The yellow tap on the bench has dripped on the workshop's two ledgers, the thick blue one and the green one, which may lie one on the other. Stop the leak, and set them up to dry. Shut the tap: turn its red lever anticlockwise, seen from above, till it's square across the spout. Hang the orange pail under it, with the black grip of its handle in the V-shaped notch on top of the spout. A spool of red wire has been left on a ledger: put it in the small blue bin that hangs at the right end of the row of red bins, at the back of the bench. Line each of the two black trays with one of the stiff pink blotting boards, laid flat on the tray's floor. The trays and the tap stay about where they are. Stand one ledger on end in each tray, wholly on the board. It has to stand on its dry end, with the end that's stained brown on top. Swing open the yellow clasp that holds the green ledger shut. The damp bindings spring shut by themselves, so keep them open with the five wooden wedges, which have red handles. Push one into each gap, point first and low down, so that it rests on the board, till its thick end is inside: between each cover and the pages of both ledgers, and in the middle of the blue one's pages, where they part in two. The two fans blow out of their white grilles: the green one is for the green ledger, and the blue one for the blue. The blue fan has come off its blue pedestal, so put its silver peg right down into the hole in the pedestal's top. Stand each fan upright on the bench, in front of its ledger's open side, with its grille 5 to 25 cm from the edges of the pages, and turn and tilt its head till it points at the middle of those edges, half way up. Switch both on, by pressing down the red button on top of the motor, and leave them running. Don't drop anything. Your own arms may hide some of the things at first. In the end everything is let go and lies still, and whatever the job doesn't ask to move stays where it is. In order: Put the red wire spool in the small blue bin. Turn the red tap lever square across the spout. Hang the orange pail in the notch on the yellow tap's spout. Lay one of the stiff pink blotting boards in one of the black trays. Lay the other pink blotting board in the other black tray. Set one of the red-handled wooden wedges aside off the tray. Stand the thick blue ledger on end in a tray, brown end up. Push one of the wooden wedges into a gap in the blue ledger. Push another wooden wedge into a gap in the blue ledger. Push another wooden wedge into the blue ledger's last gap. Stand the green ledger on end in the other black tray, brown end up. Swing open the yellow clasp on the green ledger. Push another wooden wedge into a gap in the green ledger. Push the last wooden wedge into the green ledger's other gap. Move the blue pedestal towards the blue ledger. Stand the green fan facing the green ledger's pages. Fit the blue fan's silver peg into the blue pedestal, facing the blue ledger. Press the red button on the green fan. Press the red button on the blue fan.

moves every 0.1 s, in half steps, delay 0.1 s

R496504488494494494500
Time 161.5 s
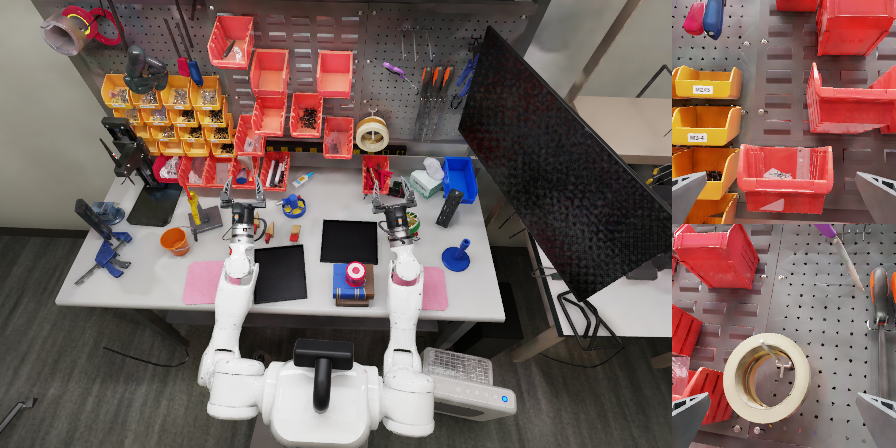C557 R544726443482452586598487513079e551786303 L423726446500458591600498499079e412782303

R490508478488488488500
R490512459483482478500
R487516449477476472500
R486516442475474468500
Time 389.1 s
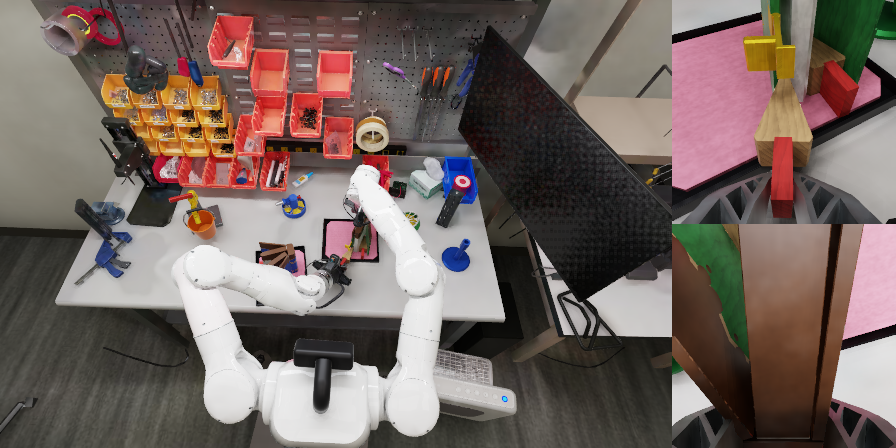C557 R528768435511595528407500536032e552698340 L506791396542563566585499447010e417691342

R496502500
R496500500
R496500500 L499498502
R496500500 L497496501
R496500500 L496496500502496501491
L496496500
L498496499
L497496501
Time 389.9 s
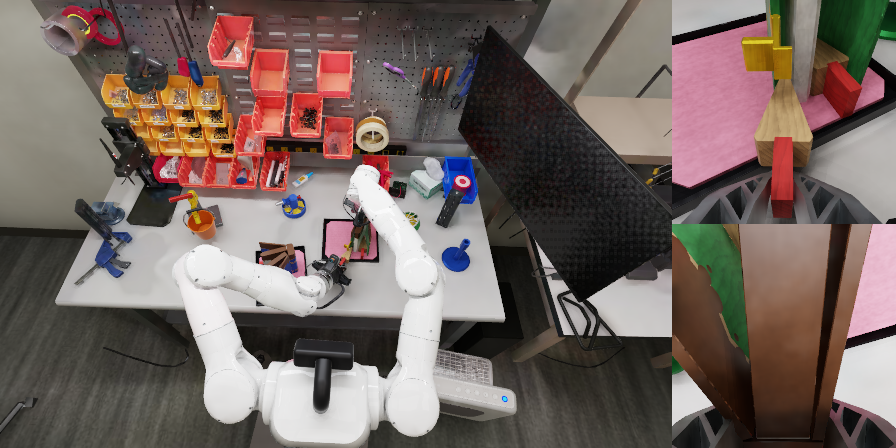C557 R528768434510595528407500536032e552698340 L506791396540563567586500449010e418691342

L493496503
L492496505
L493498507
L495498511
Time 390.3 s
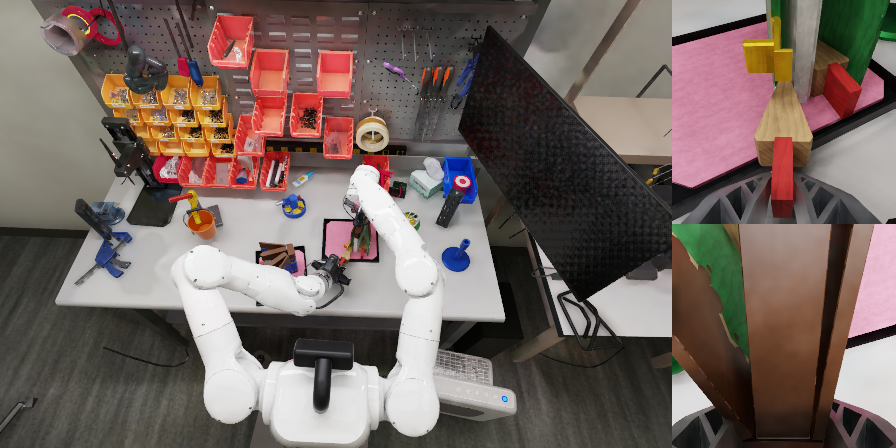C557 R528768434510595528407500536032e552698340 L505790396541563566586499448010e417690342

L496498514
L497498517500502500491
L496498514
L494496510
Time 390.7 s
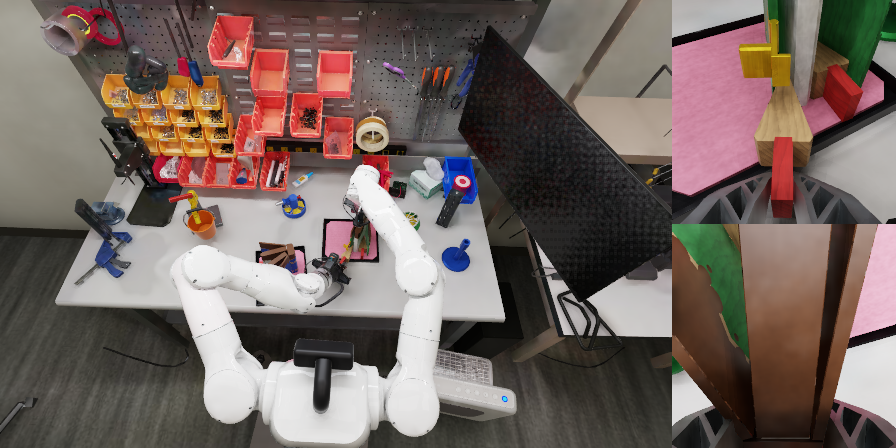C557 R528768434510595528407500536032e552698340 L506790397542563565585499447010e416690341

L495496509
L495496509
L495496509
L495496509
L496496507
L497498505
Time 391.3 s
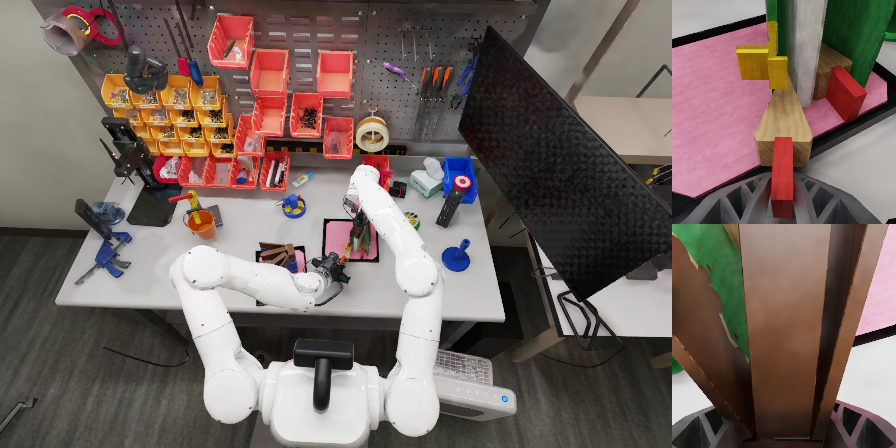C557 R528768435510595528407500536032e552698340 L505790397542563565585499447010e416690341

hold
hold
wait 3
L503500507
L506500513501504498491
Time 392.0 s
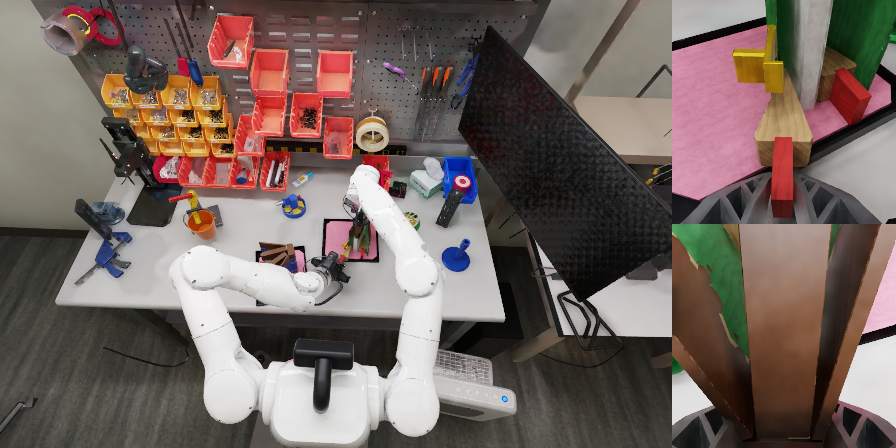C557 R528768435510595528407500536032e551698340 L505790398541563566585500447010e416690341

L508504514500506500491
L505508510499506502491
L507508511500506500491
L507506511500506500491
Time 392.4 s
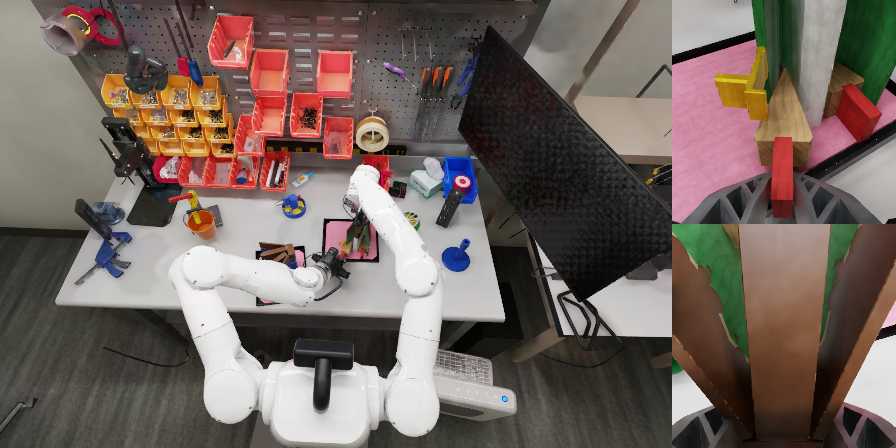C557 R528768435510595528407500536032e551698340 L506789402543562566584500445010e416691341

L507506511497506501491
L507506511497506501491
L506506513500506500491
L507506511500506500491
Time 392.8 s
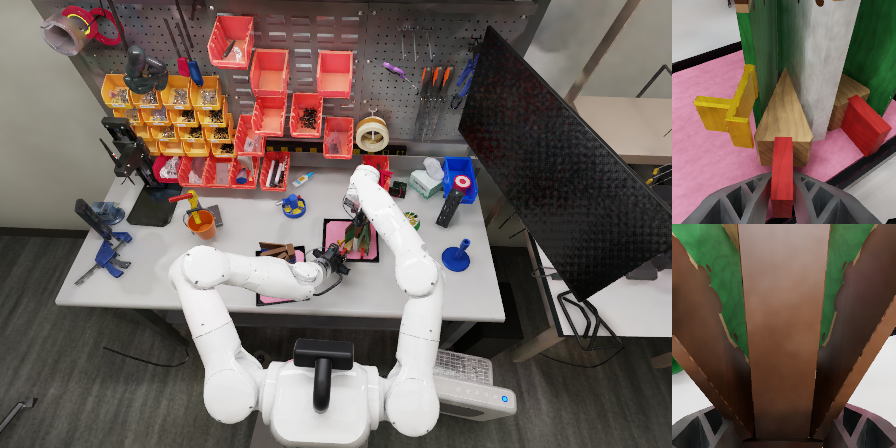C557 R528768435510595528407500536032e551698340 L507789405545562564582500442010e416691341

L508508510
L510508511
L512510507
L513510506
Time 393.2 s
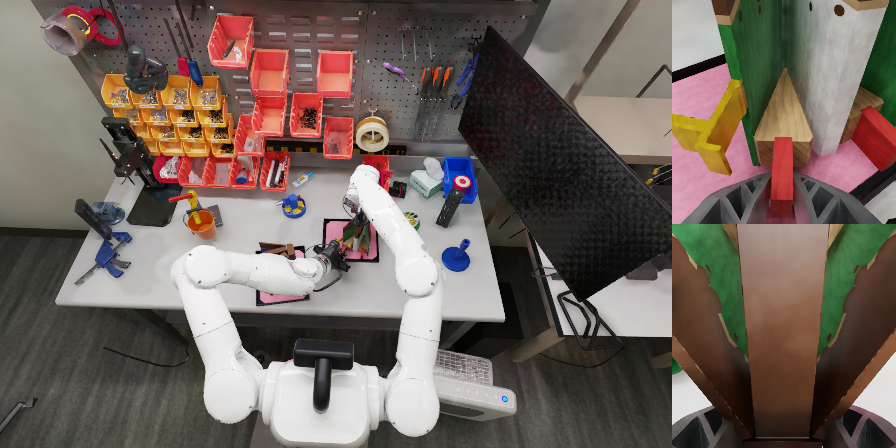C557 R527768435510595528407499536033e551698340 L507790409546561564581500441010e417692342

L512508500
L512508500
L512508503
L511508502
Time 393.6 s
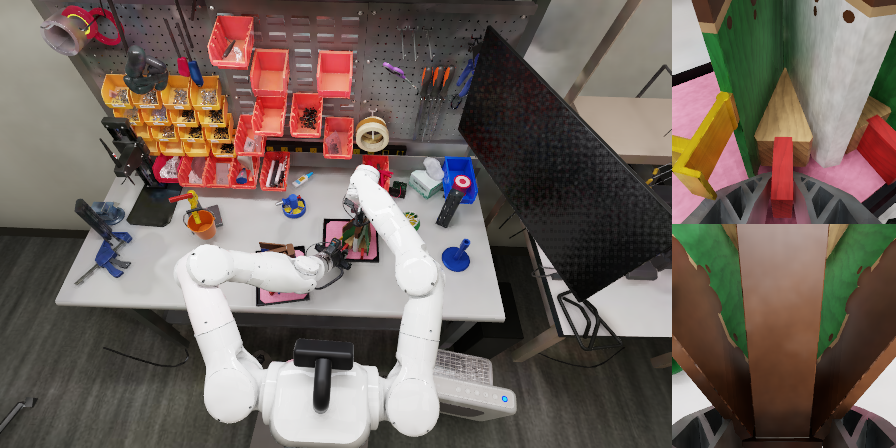C557 R527768435510595528407499536033e551698340 L509791411547561564581500441010e418693343

L507510500
L508514498
L507512497497502501514
L506510494497502501513
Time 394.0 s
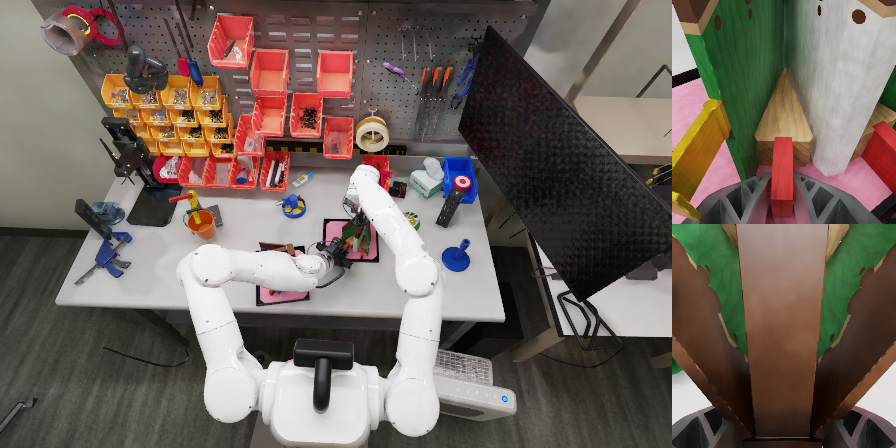C557 R527768435510595528407499536033e551698340 L509792413547561564581500441010e419694344

L505506491497502501510
L507508488
L508508486
L507506488
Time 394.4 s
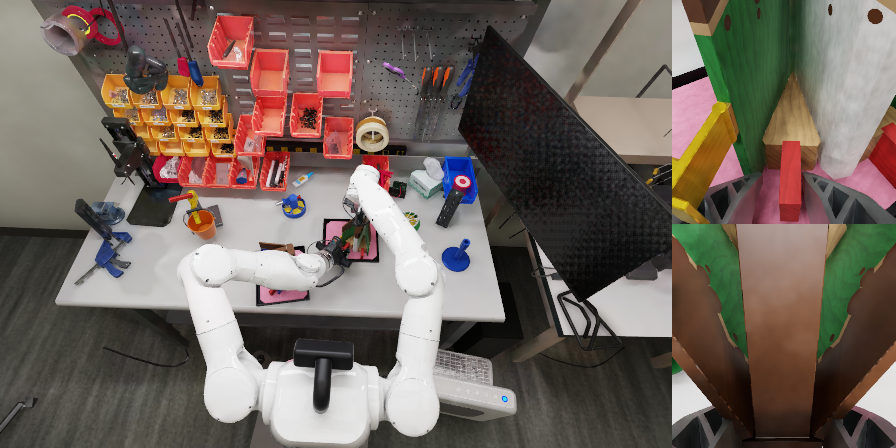C557 R527768435510595528407499536033e551698340 L509792413546562564581500441021e419694344

L507506488
L505504491
L503502495
hold
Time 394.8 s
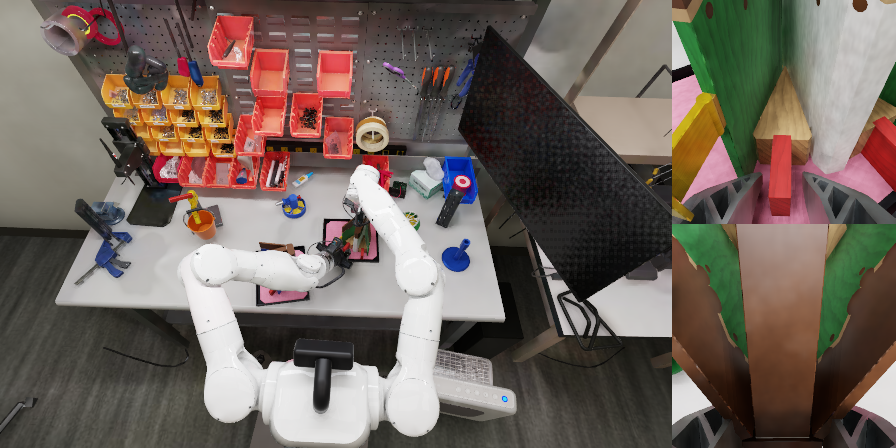C557 R527768435510595528407499536033e551698340 L510793412547562563580500441021e419694344

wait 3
R500502500500500500524 L491486485
R500502500500500500524 L478472470
R500500500500500500520 L459446468501500506500
R503494502 L444430468503498511500
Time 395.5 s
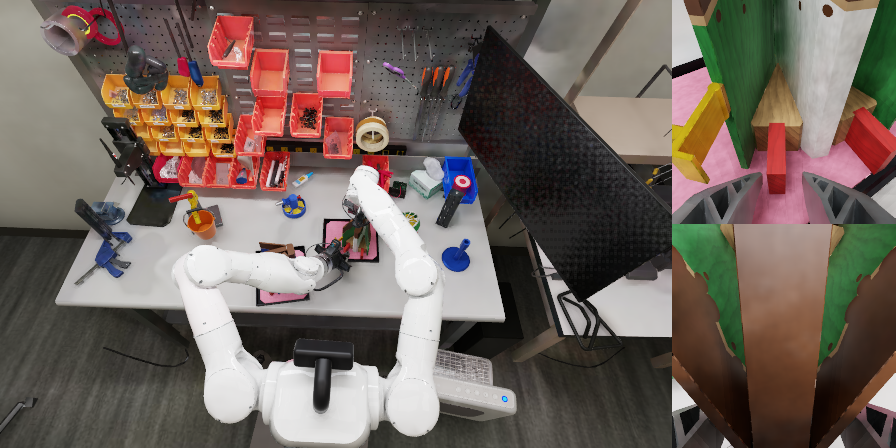C557 R527769434510596527407500536053e551698340 L507789408547563562580500440021e416691341

R501470498 L432408477504498517500
R500448493e490470489 L424398482502498523500
R496420491e483460485 L421388491503496525500
R501404491 L421386491506498525500
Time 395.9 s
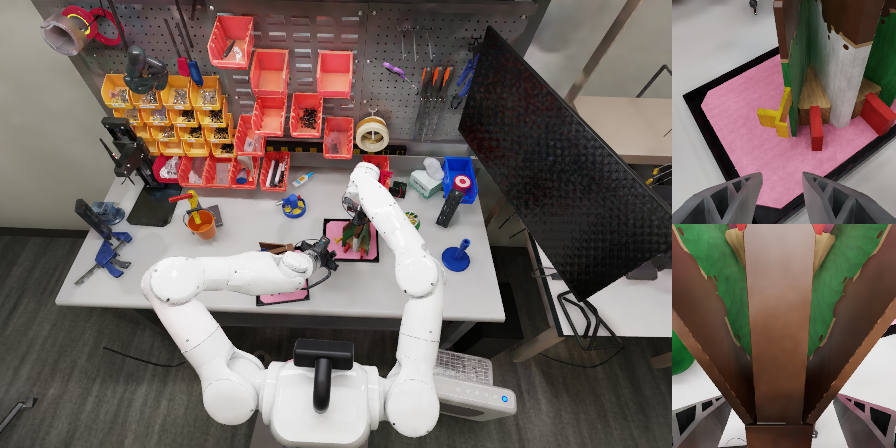C557 R526763432509596527407499536054e551694339 L493773402536570562580511441021e406679327

R507412493502506504500 L417390489506498525500
R511428490505512510500 L415394485503496525500
R527464486507522519493 L412400483503494525500
R538490481510528525493 L407404483504494524500
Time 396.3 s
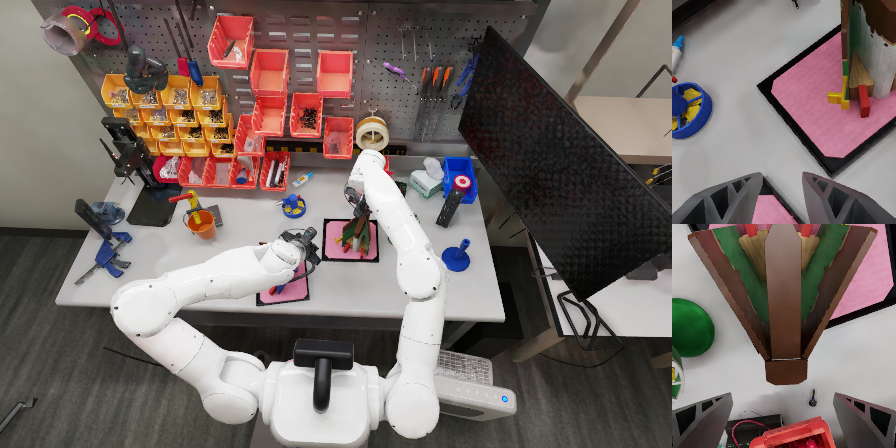C557 R528748430507596529409494542053e553688335 L476754397521575562577527442021e399671310

R546506475512532531495e596468447 L399416477502494523500e466498422
R550508472511534532500e598476441 L394424474502494523500
R557508472512536531500 L389436471501492524500
R551512470511536532500 L389446467500492523500e486496416
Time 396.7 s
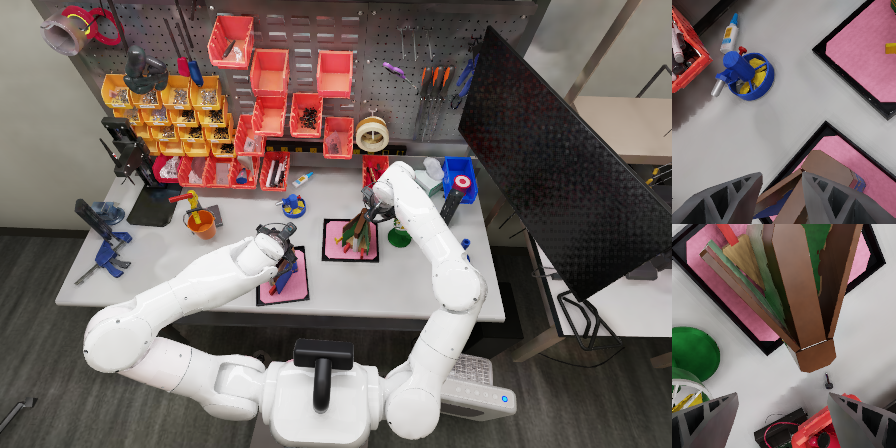C557 R535748427495593535423474558048e569684327 L458741392507578563573539444021e393671297

R548510468512534533500 L386458460499492521500e522468384
R548510471512534533500 L375466458499488521500
R548510471511536535500 L370478455499486521500
R548510471511536535500 L375488451497488520500e531496397
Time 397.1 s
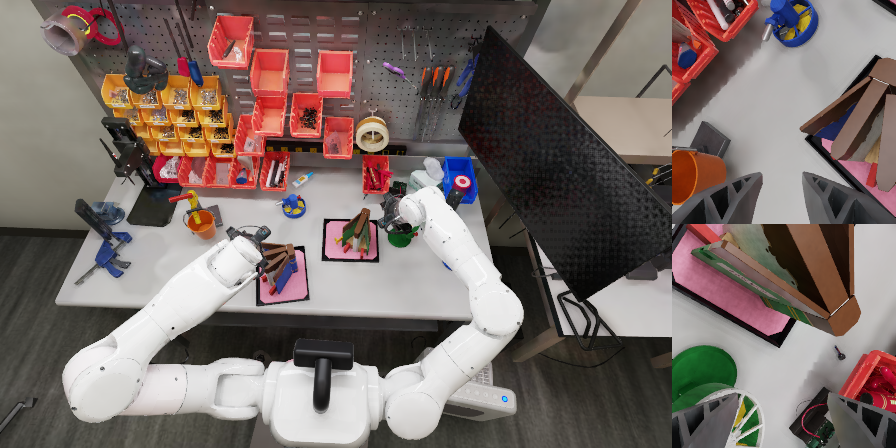C557 R545750422484587546450452572048e588687314 L435733385491579561568550446021e395667277

R548510471512536533500 L378502446497488517500e523510406
R547510470512536533500 L378508443496488514500
R544510471511534535500 L383520442495490511500
R547510473511534535500 L388524442496490510500e526522424
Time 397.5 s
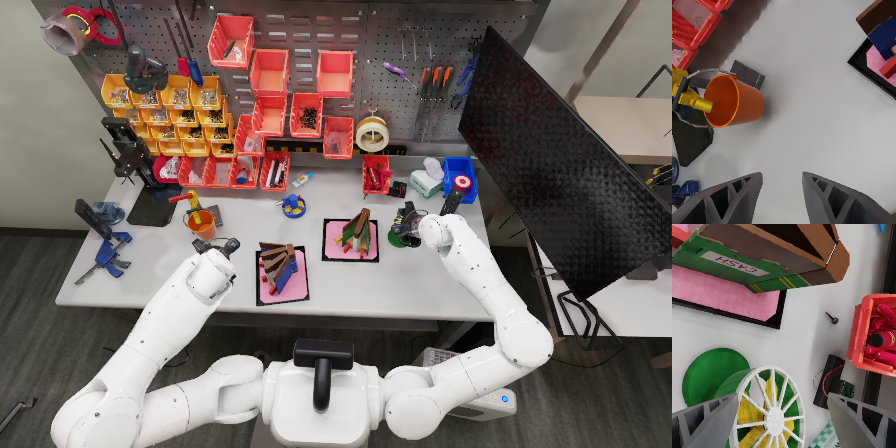C557 R556753416477576561488436576048e603698298 L407733373474578557564558450021e399669257

R547512473511536535500 L391530440496490507500e551504426
R548512471511536535500 L385532436493488507500
R547510470512536533500 L390542434492488505500
R547510473512536533500 L395546435495488504500e543502461
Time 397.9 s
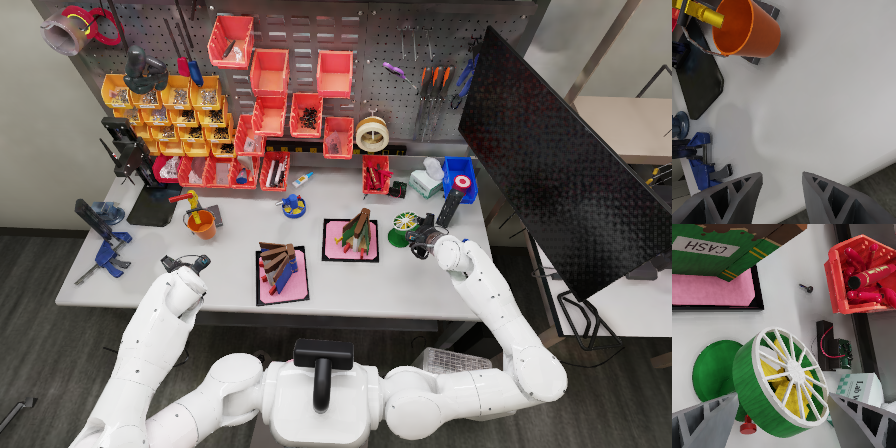C557 R567755411477564573524431568048e610711283 L385739361466578552563560451021e405672245

R545510473511536535500 L398550432494488501500e539500468
R548512471511536535500 L396554429492488502500
R547514470511536535500 L399556431493490500500
R548516471511536535500 L398556432494488499500
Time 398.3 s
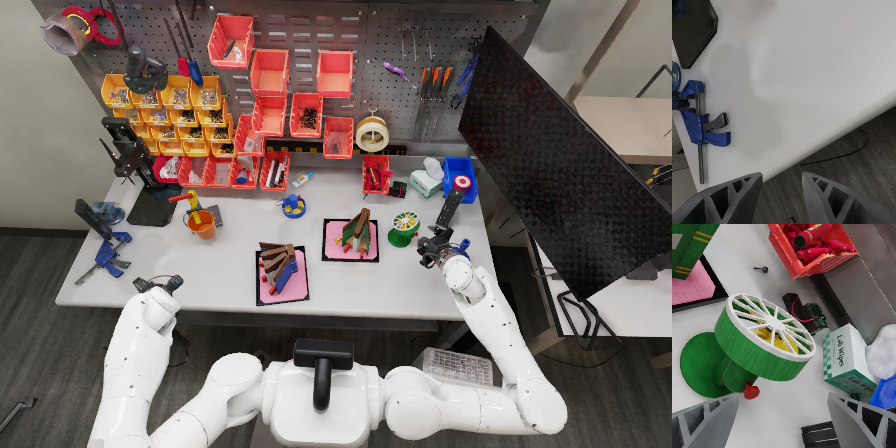C557 R577756406483552584557436551048e611725270 L365749348461579547564560452021e411673239

R547516473511536535500 L406554435494488499500
R548514471511538535500e485534444 L410550440494490499500
R547514470511536535500e483528447 L432540454496492500500
R548514471511536532500 L448528466497494501500
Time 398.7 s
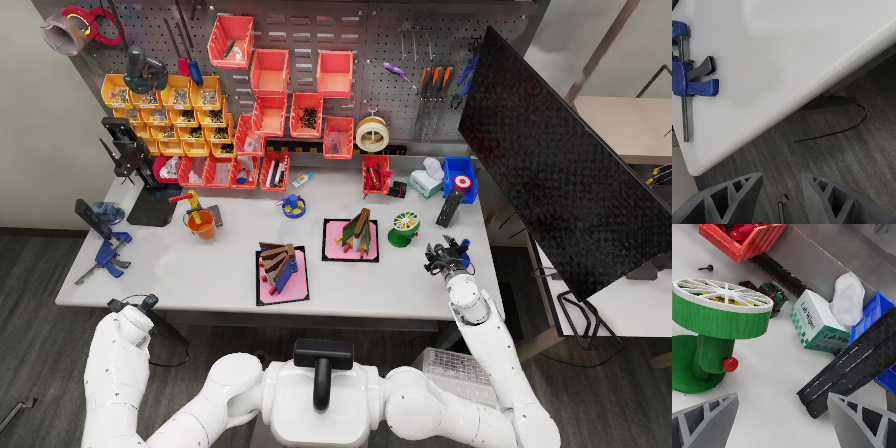C557 R587758401495541591583451527048e608735258 L347759337459581541567558454021e411674238

R550514472511538532500 L476514485
R547512473511536535500 L490506494
R547510473511536535500
R549510474512536533500
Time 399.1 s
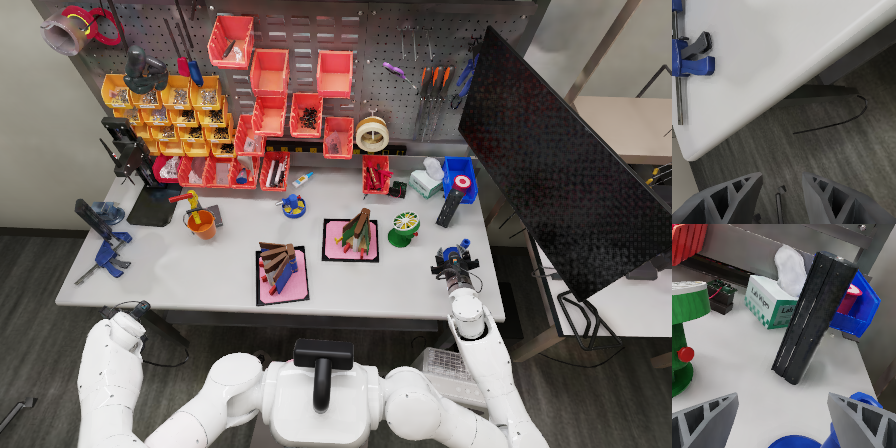C557 R596761396508535593595469503048e605742250 L343761333458582539568557454021e410674238

R544510475513534532500
R544512475512532531500
R530508481509524524500e487518490
R522504488506518518500e493508496
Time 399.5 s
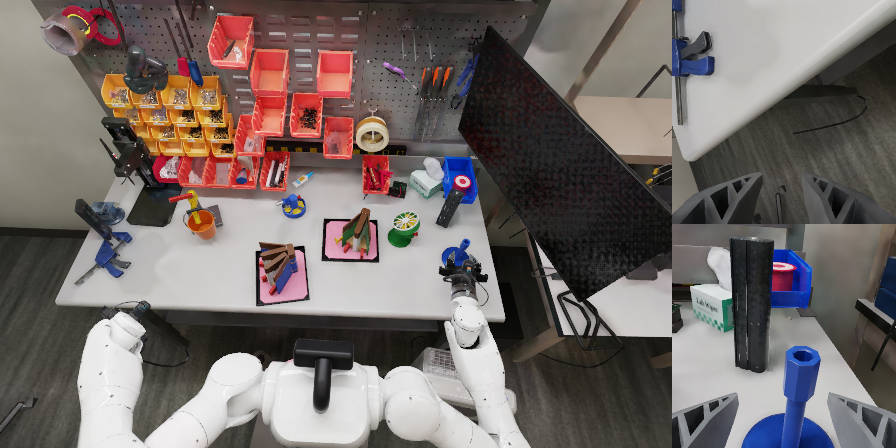C557 R607763390525531592597494475048e599750246 L343761333458582539568557454021e410674238

R509502494502508508500
R503500499
hold
hold
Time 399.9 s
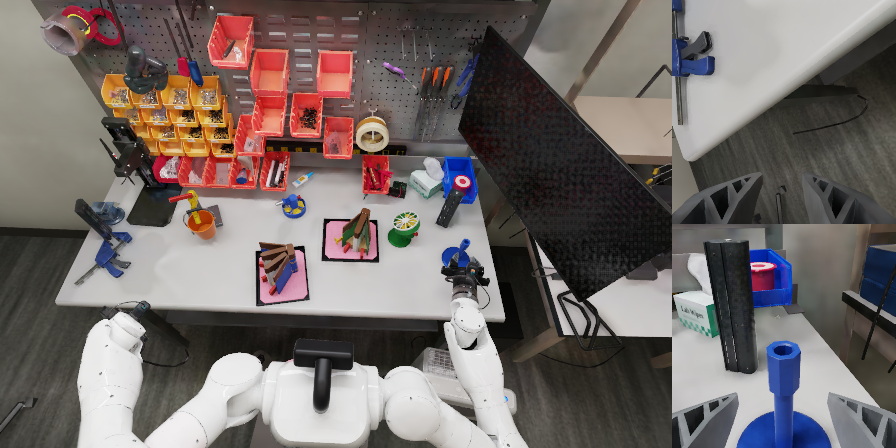C557 R609763389529531591595500470048e599751245 L343761333458582539568557454021e410674238

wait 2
R508506521
R513514543
R519522561
R522526568
R520522555
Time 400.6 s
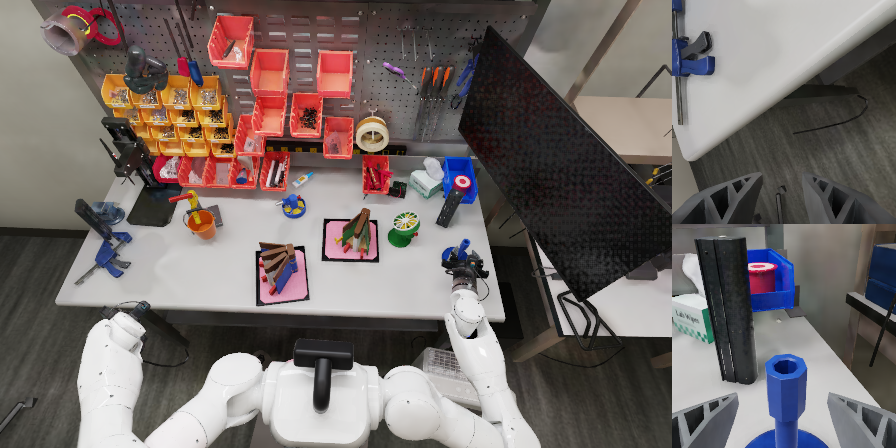C557 R611766398528530591595501470048e604747253 L343761333458582539568557454021e410674238

R515518540e527450545
R509510520498500499460e516466524
R504506505498500499460
R501506498498500499465
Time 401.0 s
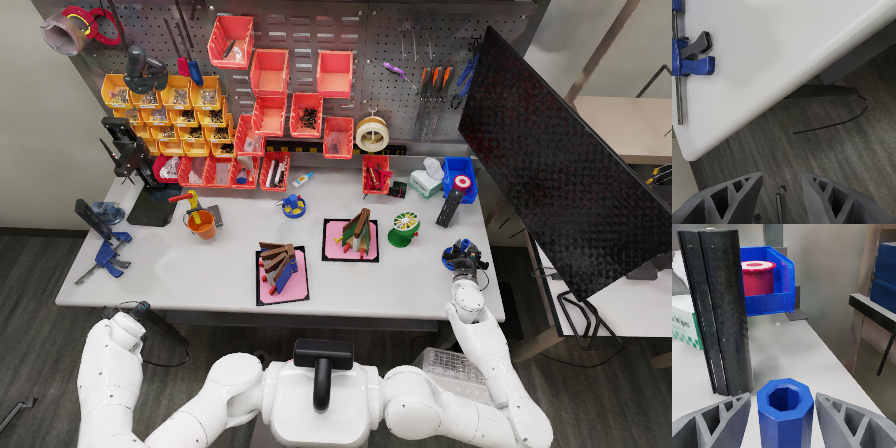C557 R614768405529530591595500470031e608740261 L343761333458582539568557454021e410674238

R498504499498500499473
R498504499500500500473
R501504498500500500473
R501504498
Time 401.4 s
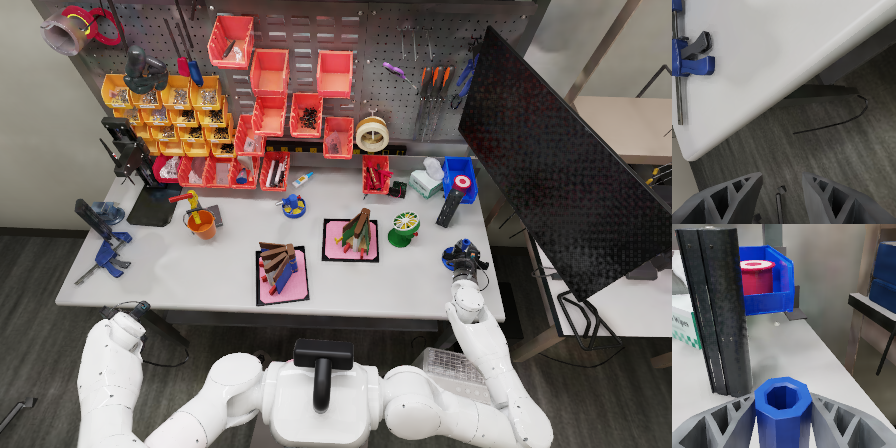C557 R614768405529530591595500470027e608740261 L343761333458582539568557454021e410674238

R498504499
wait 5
R499478497
R499454497
R478426486500486504490
R457402478503472507490
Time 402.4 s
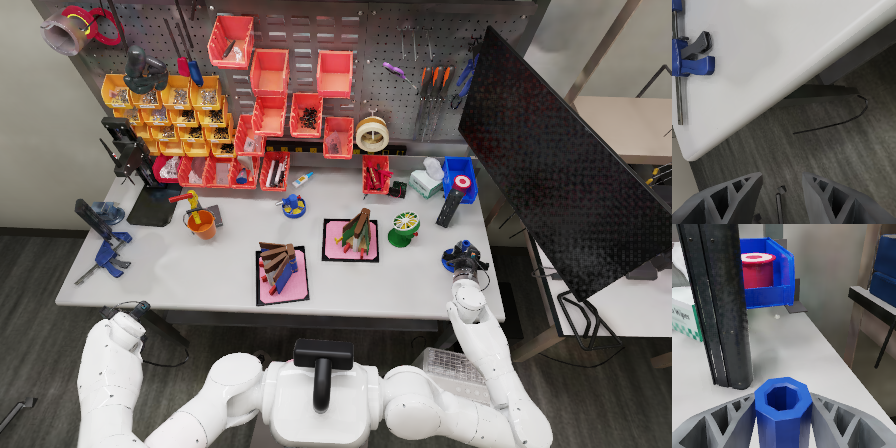C557 R612768403526535590596500472027e607741260 L343761333458582539568557454021e410674238

R443384467509462512490
R437390457506456513490
R436394451505454515490e493494472
R438394452505454515490e503474483
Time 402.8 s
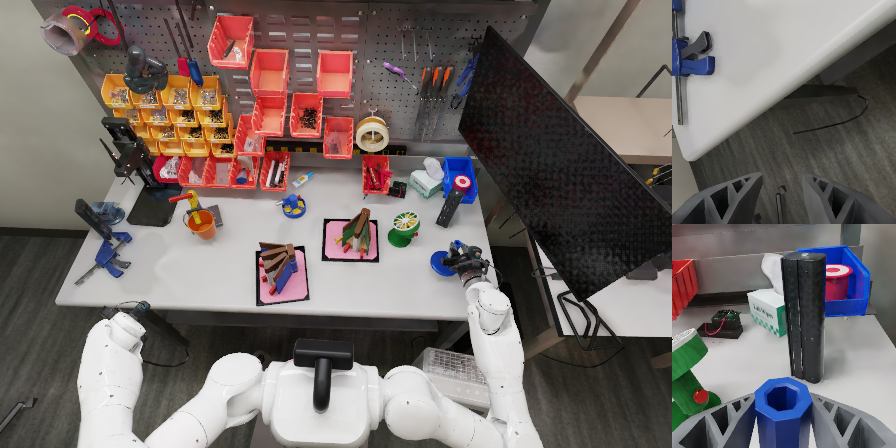C557 R598753395494539592600510502027e604746253 L343761333458582539568557454021e410674238

R433402452504454512490
R426406452504454512490
R415412452503454514490
R406416451503452514490e517452511
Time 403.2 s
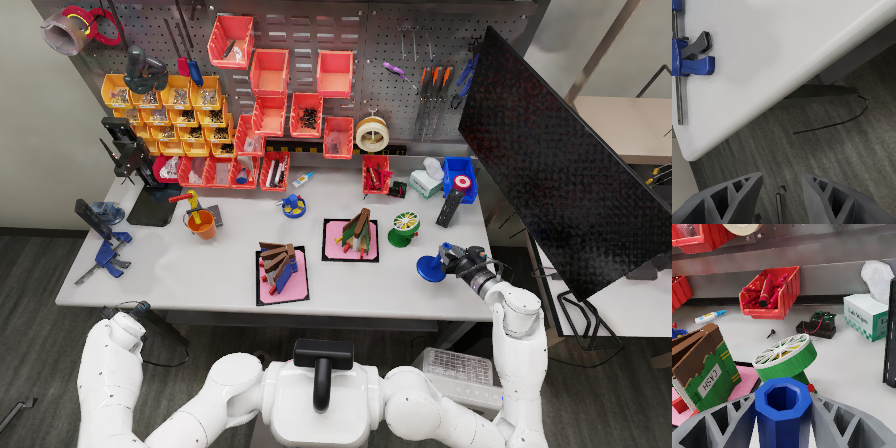C557 R582739384459538583591521535027e605741252 L343761333458582539568557454021e410674238

R393428453504454512490e515448509
R386438456504458512490
R377452459505460510490
R370456462505462510490
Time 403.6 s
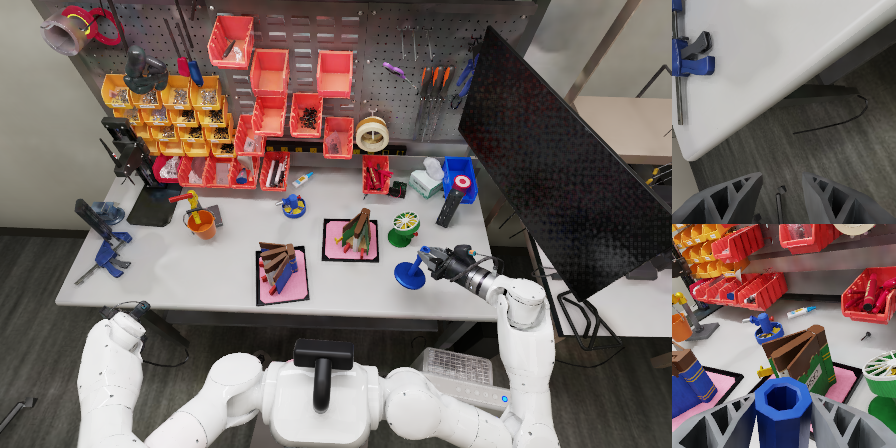C557 R560728374433533566574529561027e608734255 L343761333458582539568557454021e410674238

R366470466505466510490
R364476470506468509490e510466525
R365484471507472507490e510462530
R366490474506474506490
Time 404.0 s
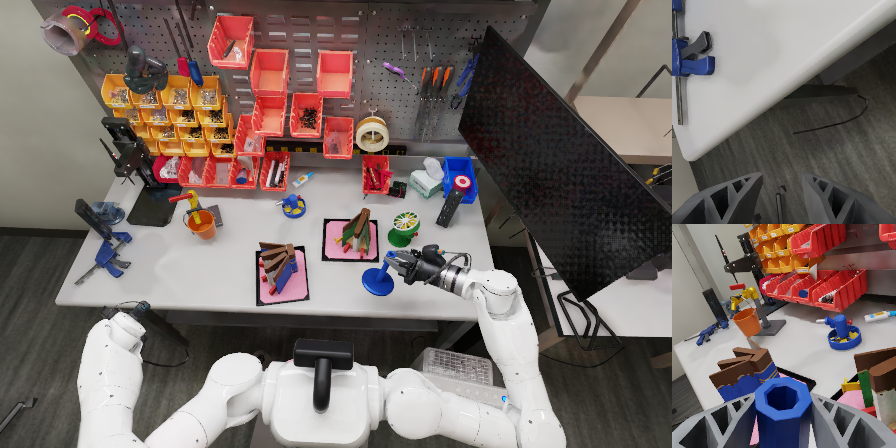C557 R537725369419528551558532575027e610730259 L343761333458582539568557454021e410674238

R364492473505474508490
R364490473506472509490
R365492471505474508490
R366492474505474508490
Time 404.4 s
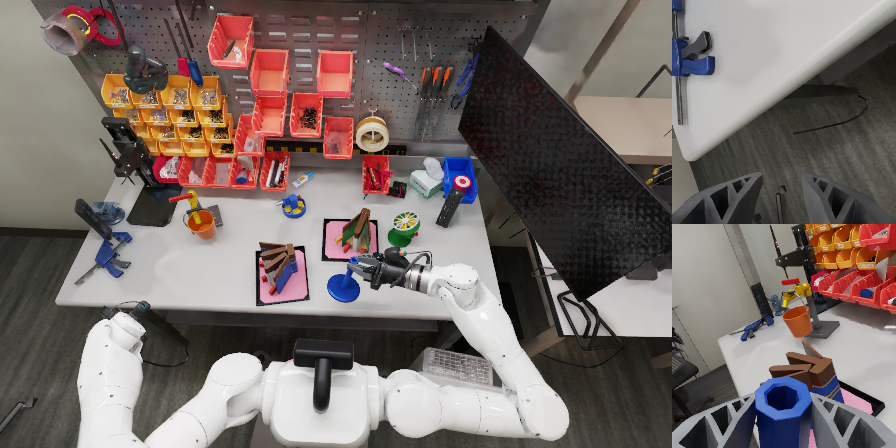C557 R510726364410523536543533584027e612723269 L343761333458582539568557454021e410674238

R365492471505474508490
R365494471504474509490
R366494474505476508490
R365498478505476508490e456488625
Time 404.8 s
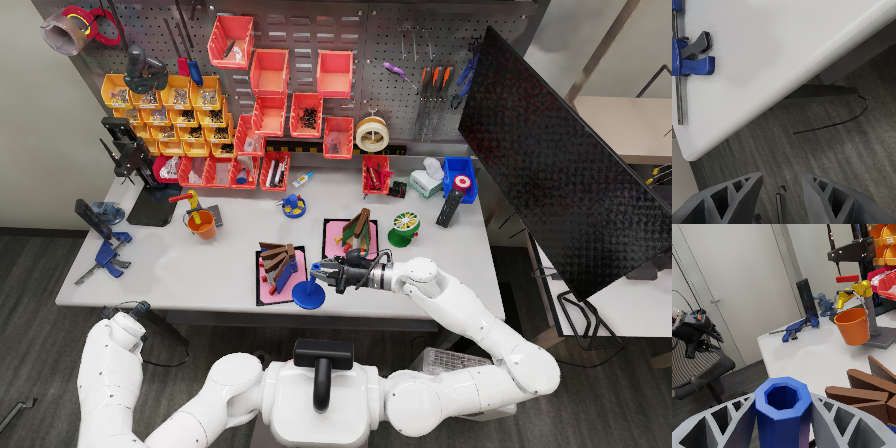C557 R483727359404519521526533591027e610715289 L343761333458582539568557454021e410674238

R367502486507480507490e443500627
R367502491509484505490
R369510499511490502490
R370514505512492500490
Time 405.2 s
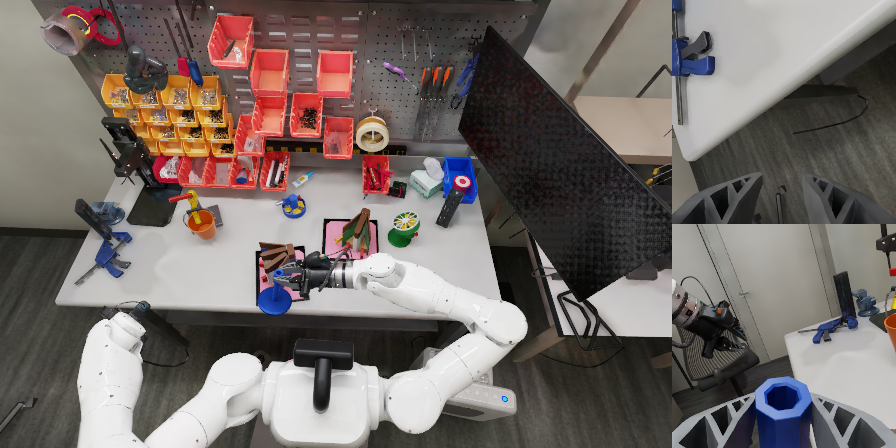C557 R453732356402517507512530595027e596713317 L343761333458582539568557454021e410674238

R373522511513496498490e402516594
R376530518514500497490e396524581
R379532524515506495490
R381532530518508494490
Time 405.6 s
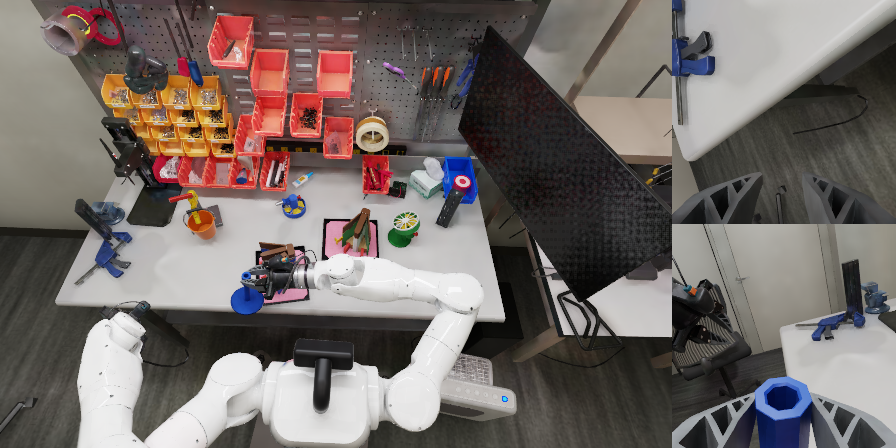C557 R431740358402521507512523597027e579715334 L343761333458582539568557454021e410674238

R385540535519512493490
R389546539518516490490
R395544536518514490490e384528525
R399538534517512492490e387532515
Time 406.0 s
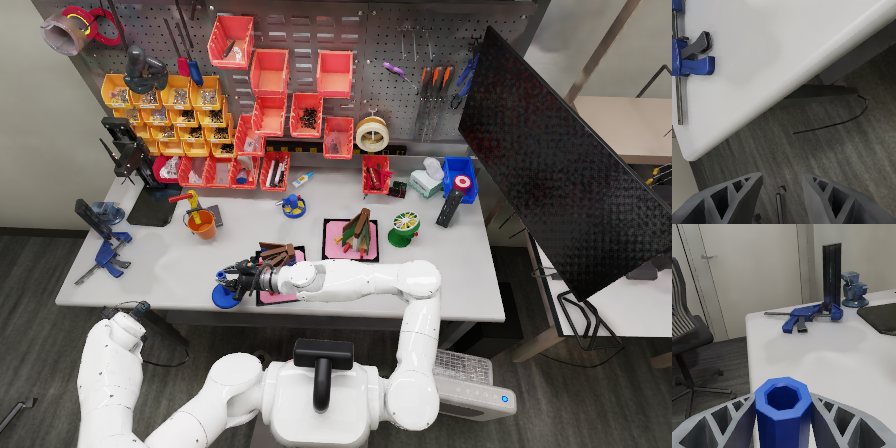C557 R406754366406529520523509597027e553717344 L343761333458582539568557454021e410674238

R421522529511512497490
R440506522510508499490
R470494514506504501490
R488482509
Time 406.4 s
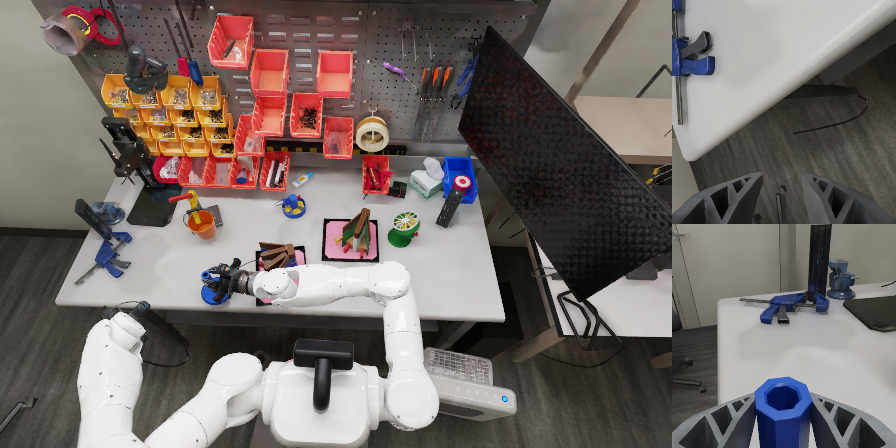C557 R393763371410533528530501595027e537722346 L343761333458582539568557454021e410674238

R495478504
R495476504
R495476504
R495480504
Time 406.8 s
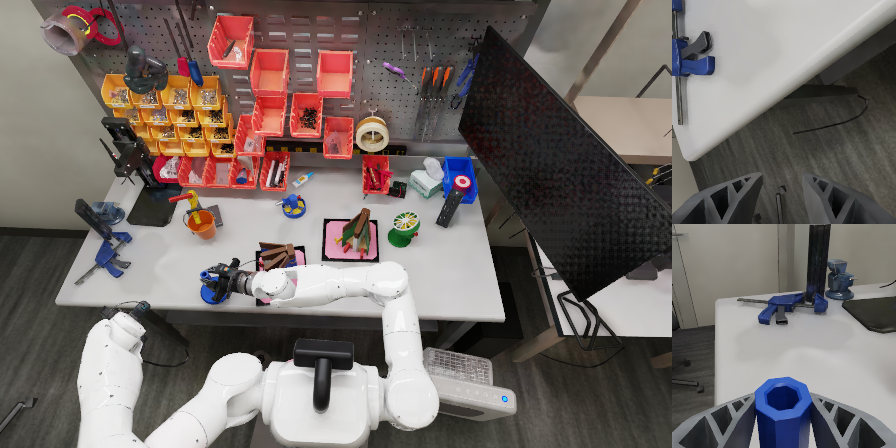C557 R392763371410532529530500595027e536722346 L343761333458582539568557454021e410674238

R496484502
R497492501
R498496499
hold
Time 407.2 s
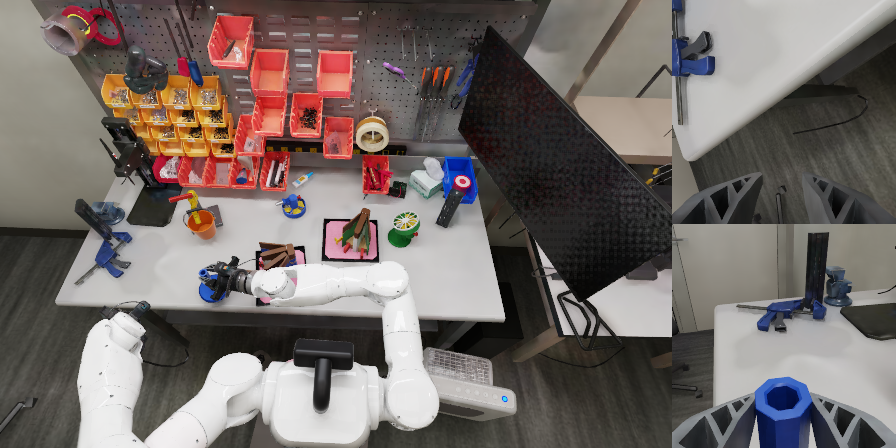C557 R392761372409531529530500595027e536722346 L343761333458582539568557454021e410674238

hold
R498512499
R498526499
R501540498
R501544498
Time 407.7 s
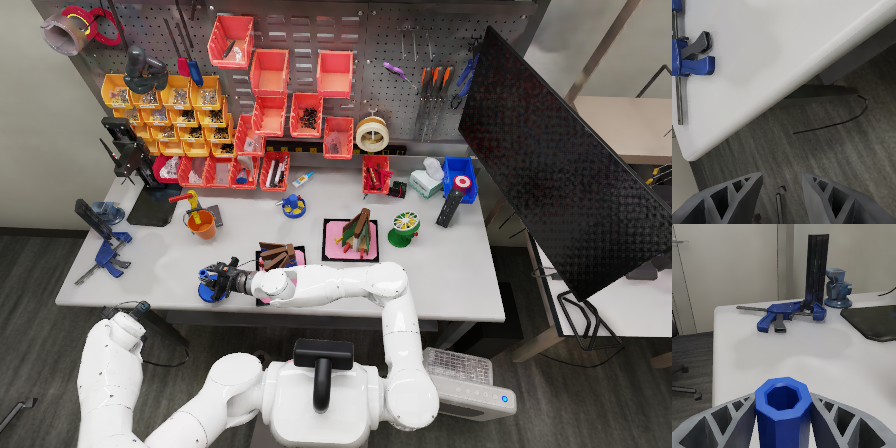C557 R391763372409530529530500595027e536723345 L343761333458582539568557454021e410674238

R499532497
R500524496
R500514496499498497521
R499510497499498497521
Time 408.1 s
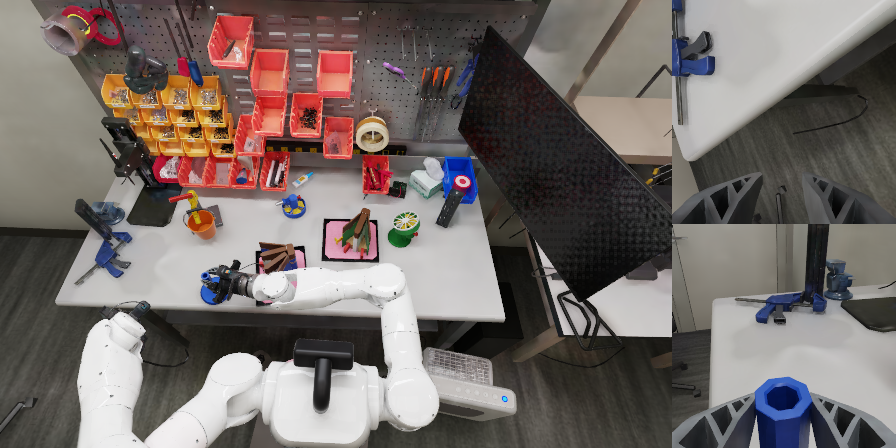C557 R391767372409530529531500595027e535725345 L343761333458582539568557454021e410674238

R501508498498498499517
R504516498
R504518498
R506518499
